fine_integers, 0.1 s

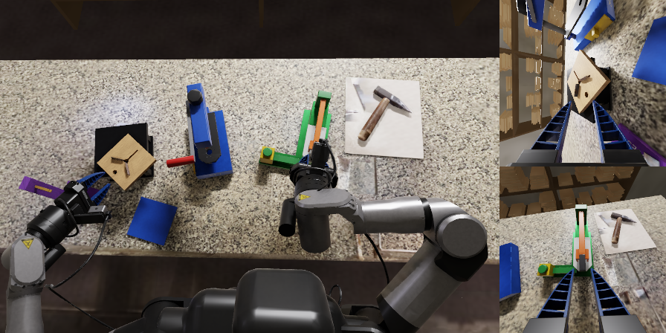R 433 -136 183, 71 -13 -69, -19 -98 -1, 31. L 373 482 150, 78 -35 -53, -59 -8 -81, 41. Camera 147 1 1083, 28 5 -96, 2 -100 -4
43252,-13581,18270,28137,-2740,12000,3145,37281,48200,15012,-16394,18177,-12437,4051

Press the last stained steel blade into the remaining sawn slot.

43262,-13608,18249,28143,-2738,12013,3228,36566,49009,13652,-15208,19492,-11088,4066
